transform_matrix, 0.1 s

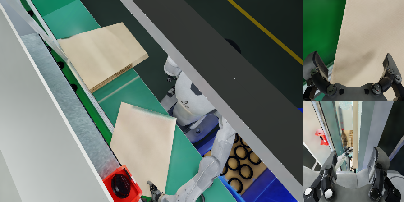R 67 -170 21, 100 -2 1, 1 1 -100, 71. L 644 273 33, 37 -54 -76, -55 -78 28, 125. Camera 462 89 1239, -19 -24 -95, -78 63 0
right matrix: -0.021 0.010 1.000 0.067 -1.000 0.009 -0.021 -0.170 -0.009 -1.000 0.010 0.021; gripper: 0.071
left matrix: 0.745 -0.553 0.373 0.644 -0.314 -0.784 -0.536 0.273 0.589 0.282 -0.757 0.033; gripper: 0.125

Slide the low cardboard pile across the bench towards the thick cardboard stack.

right matrix: -0.021 0.010 1.000 0.067 -1.000 0.009 -0.021 -0.170 -0.010 -1.000 0.010 0.021; gripper: 0.070
left matrix: 0.746 -0.552 0.373 0.641 -0.313 -0.785 -0.535 0.271 0.588 0.282 -0.758 0.033; gripper: 0.126
